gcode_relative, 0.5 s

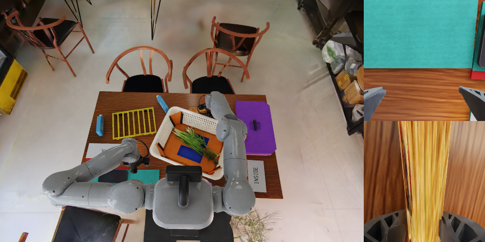R 634 -144 26, 33 7 -94, 93 14 33, 30. L 224 266 72, 0 0 -100, -5 100 0, 79. Camera -129 -13 1305, 46 3 -89, 4 -100 -2

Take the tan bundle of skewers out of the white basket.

T1 G91 G1 X-0.3 Y-1.9 Z-0.6 A-0.4 B0.0 C0.2 S46.5
T2 G91 G1 X0.0 Y0.0 Z0.0 A0.0 B0.0 C0.0 S78.8
